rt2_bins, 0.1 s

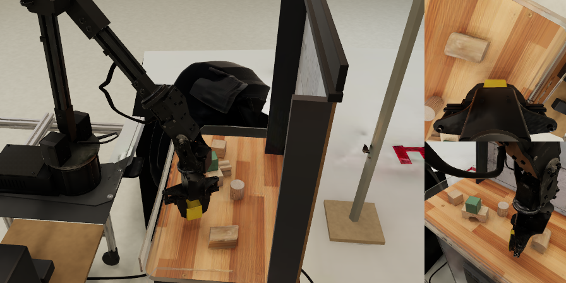R 228 -59 47, 2 -1 -100, -91 -42 -1, 28. Camera 301 -599 613, -6 79 -61, 100 7 1

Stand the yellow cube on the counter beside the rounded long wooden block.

0 128 127 125 128 128 128 189
